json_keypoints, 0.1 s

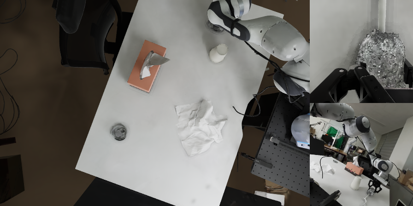R 595 -357 24, -17 14 -98, -1 99 14, 49. Camera 708 237 1269, 2 -5 -100, -91 -41 0
{"arm": {"points": [615.6, -373.2, 141.5, 595.2, -391.2, 19.6, 594.7, -322.4, 29.3]}}

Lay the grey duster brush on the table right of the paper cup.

{"arm": {"points": [614.7, -376.3, 140.1, 592.9, -374.8, 21.2, 592.1, -346.0, 25.3]}}
